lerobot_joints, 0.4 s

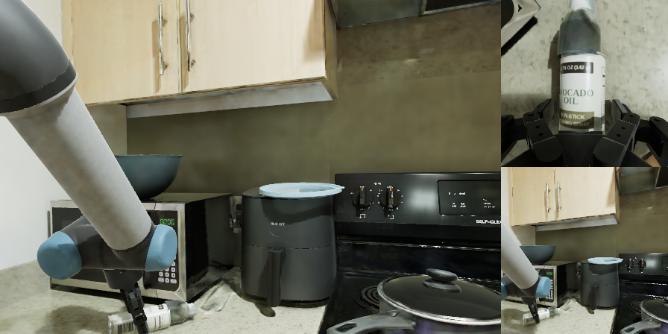R joints -168 -62 107 -151 -97 51, 602 238 26, 29 -7 -95, -62 -78 -13, 70. Camera 11 -291 368, 92 39 0, 39 -92 -2
{"j1.pos": -167.6, "j2.pos": -61.7, "j3.pos": 107.3, "j4.pos": -151.5, "j5.pos": -97.3, "j6.pos": 51.0, "grip.pos": 82}

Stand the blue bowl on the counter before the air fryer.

{"j1.pos": -167.3, "j2.pos": -65.0, "j3.pos": 107.5, "j4.pos": -148.2, "j5.pos": -97.4, "j6.pos": 51.3, "grip.pos": 82}
